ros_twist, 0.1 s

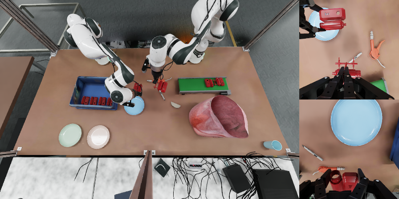R 498 -102 207, -44 14 -89, -20 -98 -5, 66. L 451 63 317, 0 -1 -100, -96 29 0, 4. Camera 869 24 1056, -34 -1 -94, 0 100 -2

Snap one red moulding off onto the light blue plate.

right_twist: {linear: {x: 0.170, y: -0.070, z: -0.212}, angular: {x: 0.11, y: -0.13, z: 0.38}}
right_gripper: {position: 0.026}
left_twist: {linear: {x: -0.001, y: -0.003, z: -0.002}, angular: {x: 0.01, y: 0.00, z: 1.61}}
left_gripper: {position: 0.000}
